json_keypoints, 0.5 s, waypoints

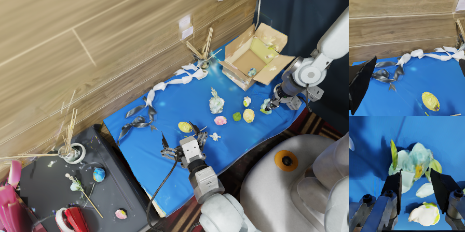R 326 -103 26, 14 3 -99, -28 96 -1, 32. L 421 341 277, 93 -24 -27, -25 -97 -1, 92. Camera 192 471 897, 38 -22 -90, -61 -79 -6
{"right": {"points": [309.4, -107.4, 144.6, 333.4, -128.6, 26.0, 318.7, -78.2, 25.6]}, "left": {"points": [309.5, 369.1, 309.9, 407.5, 286.4, 276.4, 435.3, 395.1, 277.5]}}

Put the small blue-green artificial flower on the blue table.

{"right": {"points": [335.5, -123.8, 270.9, 351.7, -158.7, 150.6, 340.3, -80.7, 152.3]}}
